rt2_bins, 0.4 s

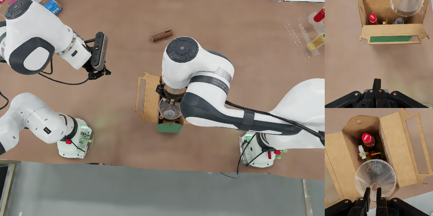R 84 -12 393, -3 0 -100, -28 -96 1, 15. L 184 255 413, 0 -34 -94, -100 1 0, 0. Camera -145 23 1114, 26 0 -96, 5 -100 1

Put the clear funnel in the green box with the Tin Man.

0 128 128 114 127 130 128 254 128 128 128 128 128 128 254
